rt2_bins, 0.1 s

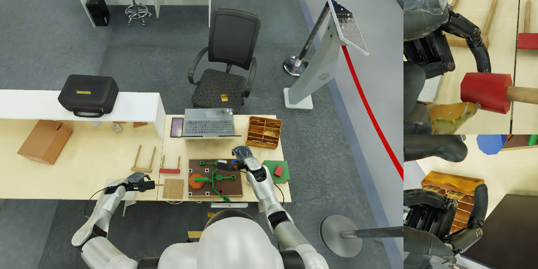R 496 -143 186, 17 10 -98, 95 24 19, 29, tips 27 108 126, 18 144 135, 2 107 74, -20 110 78, -39 109 74. L 388 348 96, -31 -37 -87, -95 9 30, 30, tips 55 -112 115, 59 -149 129, 28 -105 68, 7 -114 72, -12 -119 68. Camera 79 48 1291, 46 -1 -89, -4 -100 -1

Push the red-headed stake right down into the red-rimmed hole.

0 127 132 134 124 124 135 178 128 128 128 128 128 128 128 128 128 128 128 128 128 128 128 129 117 133 124 137 129 255 128 128 128 128 128 128 128 128 128 128 128 128 128 128 128
